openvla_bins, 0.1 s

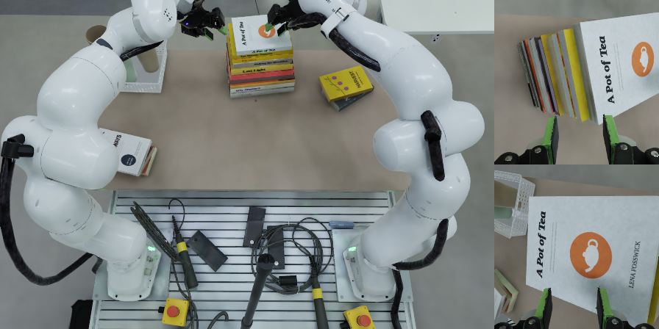R 85 -426 1141, -56 19 81, 82 2 57, 46. L -93 -409 1131, 51 10 85, 85 -16 -50, 45. Camera 1171, 0 -40 -92

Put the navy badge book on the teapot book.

119 134 126 127 130 131 135 119 133 126 127 129 129 134
